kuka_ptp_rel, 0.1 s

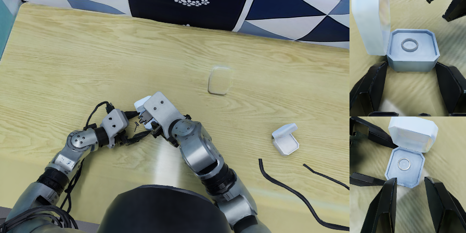R joints -55 6 29 -4 -2 83 26, 292 85 62, 37 53 -77, 81 -59 -2, 28. L joints -17 50 -25 15 -35 -9 -38, 287 133 10, 56 -73 -40, -79 -61 2, 53. Camera 108 10 708, 29 6 -95, 18 -98 0

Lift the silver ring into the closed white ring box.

R: PTP_REL {A1 -0.08, A2 -0.19, A3 0.06, A4 0.07, A5 0.10, A6 -0.15, A7 0.27}
R: GRIP(27.3)
L: GRIP(44.0)
